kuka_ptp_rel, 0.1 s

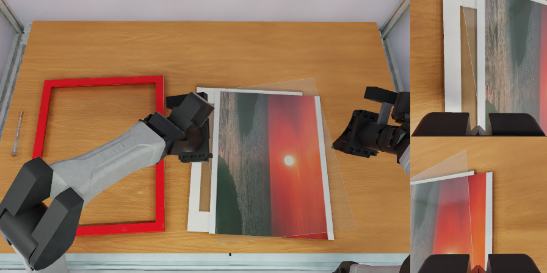R joints -17 88 57 -32 -26 -3, 323 -327 85, 52 30 -80, -2 -93 -37, 0. L joints -41 111 78 -30 4 -42, 300 -10 54, 30 -36 -89, -6 -93 35, 0. Camera 18 5 843, 40 -1 -92, 0 -100 2

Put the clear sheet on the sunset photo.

R: PTP_REL {A1 -0.58, A2 0.54, A3 -0.29, A4 0.45, A5 -0.34, A6 -0.64}
L: PTP_REL {A1 -0.30, A2 0.51, A3 -0.06, A4 0.62, A5 -0.33, A6 -0.24}
